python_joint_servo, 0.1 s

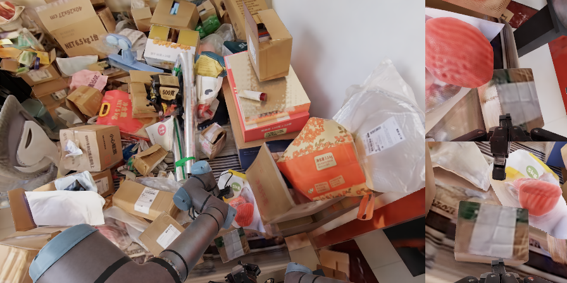R joints 145 -93 160 -173 -120 217, 168 -64 137, 54 -9 -84, 17 -96 21, 0. L joints 45 -66 110 -115 -122 -124, 336 -39 138, -56 -18 -81, -83 14 54, 0. Camera 138 41 1095, 56 -11 -82, -23 -97 -2
right.servo_j([2.527, -1.630, 2.784, -3.013, -2.093, 3.796])
right.gripper.move(0.000)
left.servo_j([0.787, -1.152, 1.913, -2.014, -2.129, -2.169])
left.gripper.move(0.000)

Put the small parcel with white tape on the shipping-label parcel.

right.servo_j([2.507, -1.218, 2.817, -3.467, -2.088, 3.775])
left.servo_j([0.777, -1.047, 1.960, -2.169, -2.132, -2.179])
